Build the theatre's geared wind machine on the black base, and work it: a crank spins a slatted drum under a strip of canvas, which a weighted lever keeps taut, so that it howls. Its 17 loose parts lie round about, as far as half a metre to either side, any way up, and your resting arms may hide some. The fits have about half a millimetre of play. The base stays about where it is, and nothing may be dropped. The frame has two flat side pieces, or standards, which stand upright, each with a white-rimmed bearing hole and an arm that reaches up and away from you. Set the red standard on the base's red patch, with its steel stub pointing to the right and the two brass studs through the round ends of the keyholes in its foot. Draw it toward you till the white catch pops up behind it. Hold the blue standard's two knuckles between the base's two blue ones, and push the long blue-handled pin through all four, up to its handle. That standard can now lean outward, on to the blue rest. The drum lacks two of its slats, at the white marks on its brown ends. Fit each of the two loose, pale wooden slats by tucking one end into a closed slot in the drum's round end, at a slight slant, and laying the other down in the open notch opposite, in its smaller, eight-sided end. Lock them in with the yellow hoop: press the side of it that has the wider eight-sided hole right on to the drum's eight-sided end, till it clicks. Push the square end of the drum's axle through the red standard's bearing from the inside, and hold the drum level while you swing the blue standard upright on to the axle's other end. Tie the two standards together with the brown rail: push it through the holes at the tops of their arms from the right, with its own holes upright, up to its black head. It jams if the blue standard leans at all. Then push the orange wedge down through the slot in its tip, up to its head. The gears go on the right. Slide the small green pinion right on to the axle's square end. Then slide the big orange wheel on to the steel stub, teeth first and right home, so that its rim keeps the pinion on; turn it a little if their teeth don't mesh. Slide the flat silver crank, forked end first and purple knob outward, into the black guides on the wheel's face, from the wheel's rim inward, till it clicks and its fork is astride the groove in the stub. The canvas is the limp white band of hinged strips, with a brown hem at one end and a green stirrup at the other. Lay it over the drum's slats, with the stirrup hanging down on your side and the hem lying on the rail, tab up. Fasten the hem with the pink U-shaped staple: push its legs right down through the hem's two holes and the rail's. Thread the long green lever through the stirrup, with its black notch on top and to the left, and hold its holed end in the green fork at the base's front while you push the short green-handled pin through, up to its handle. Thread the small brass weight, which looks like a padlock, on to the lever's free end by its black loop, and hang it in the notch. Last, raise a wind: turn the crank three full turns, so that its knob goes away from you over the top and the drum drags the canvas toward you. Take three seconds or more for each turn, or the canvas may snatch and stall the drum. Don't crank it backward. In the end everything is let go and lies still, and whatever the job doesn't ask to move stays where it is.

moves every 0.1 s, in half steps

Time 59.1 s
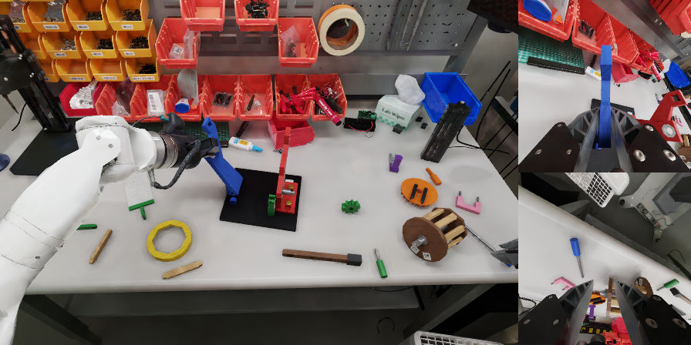C548 R629651329477587543414502450031e618552231 L474636387548561563584448486012e403608273

R553526487494506499500
R541520490496504500500
R538518494
R536516494500504502500 Le494488497
R528514495 Le494486497
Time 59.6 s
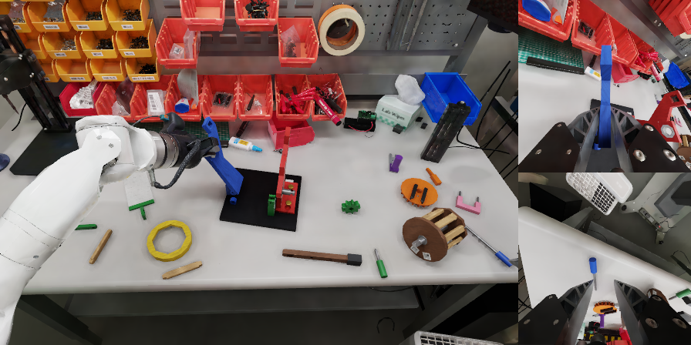C548 R639656328479588542412501453031e619556234 L474636387548561563584448486012e402607273

R521512494
R518510496498502500500e499504512
R516508496e499502514
R516506496
R518508494
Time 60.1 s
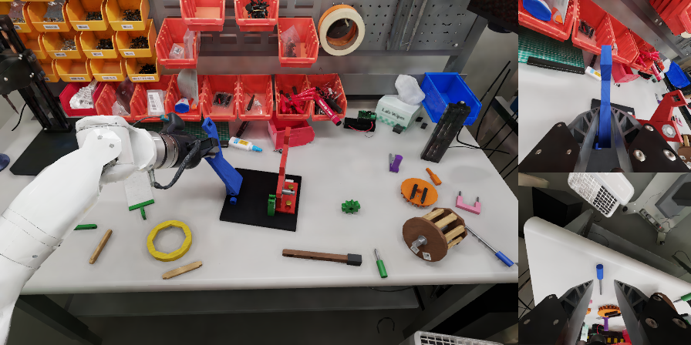C548 R644657327479588542411501454031e620557236 L474636387548561563584448486012e402607273

R516508496
R510506497
R504504500
hold
hold
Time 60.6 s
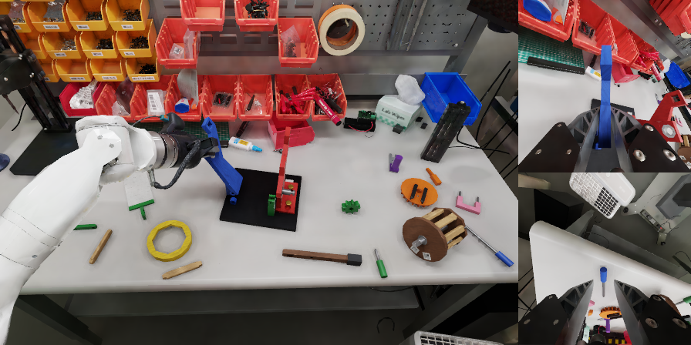C548 R645658327479588542411501454031e620558237 L474636387548561563584448486012e402605273

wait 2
Le489472495
Le483442494
L494504499e483430494
L496506498e487426493
L492496503e491446493
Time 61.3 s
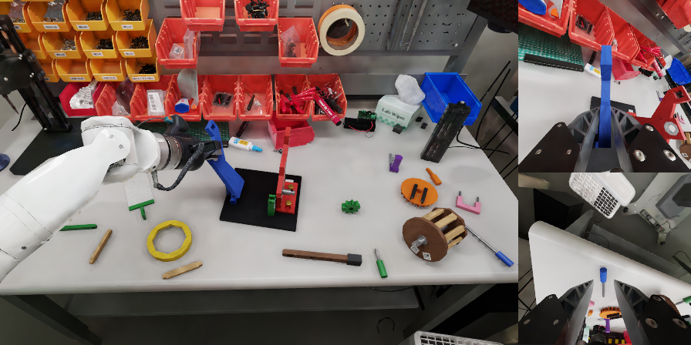C548 R645658327479588542411501454031e620558237 L475638387548563561585450485012e400595273

L488486505503496494490
L487484507503496494490
L494484505
L498486504
L496494502
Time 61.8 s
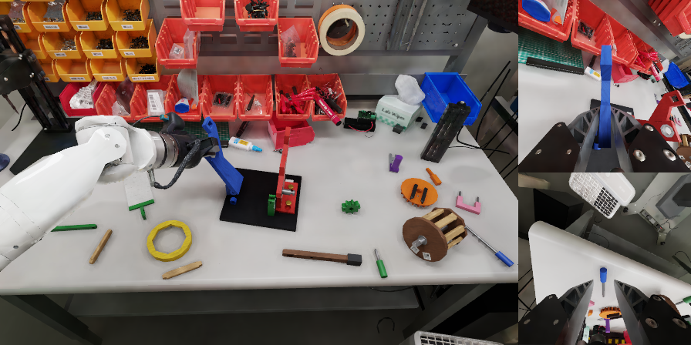C548 R645658327479588542411501454031e620558237 L474636387548561563584448485012e399592272

hold
hold
hold
hold
hold
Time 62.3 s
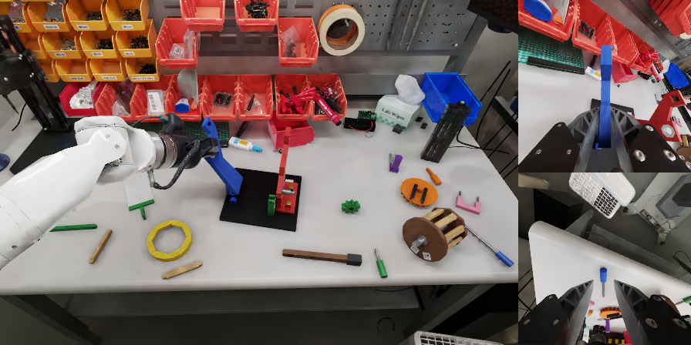C548 R645658327479588542411501454031e620558237 L474636387548561563584448486012e399592272

L500506502
L500512502502498500490
L498512502
L502510498e500524500
L500508500e502528500
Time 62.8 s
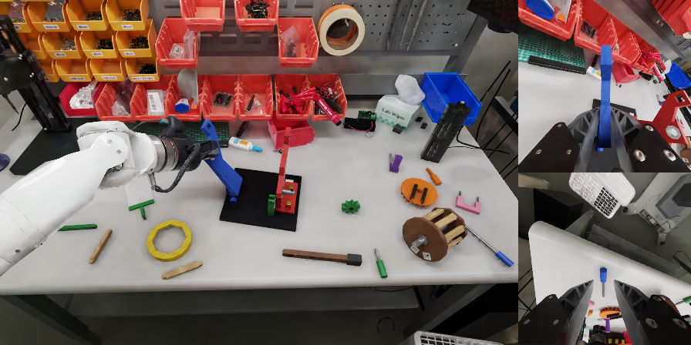C548 R645658327479588542411501454031e620558237 L473638388548560564584448486012e399594272

L504506500
L500500500
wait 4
L504498502
L508496501500502498490
L508498501
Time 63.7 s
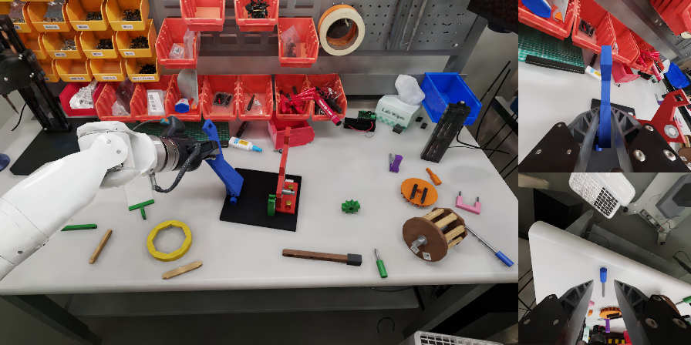C548 R645658327479588542411501454031e620558237 L474638388549560564584447485012e399596272

L502502502e504524502
Le504530502
L500502500
hold
L500502500500498500490
